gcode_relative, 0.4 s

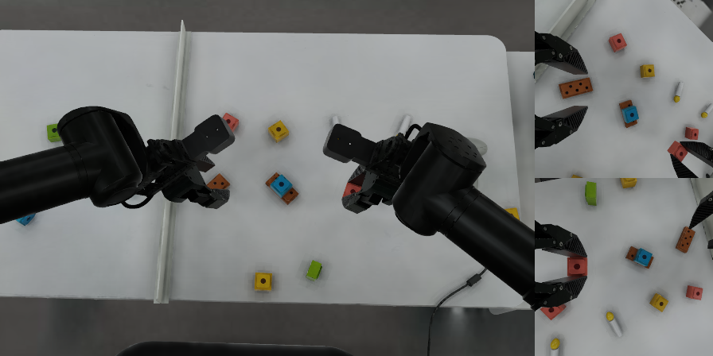R 445 -178 70, 10 26 -96, 94 -33 1, 31. L 463 81 66, 22 -36 -91, -87 -50 -1, 55. Camera 116 -23 1155, 31 1 -95, 2 -100 0

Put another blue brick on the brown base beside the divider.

T1 G91 G1 X7.2 Y44.3 Z3.9 A1.1 B-0.5 C-13.4 S18.7
T2 G91 G1 X2.2 Y55.2 Z3.8 A1.7 B0.6 C-7.4 S56.1
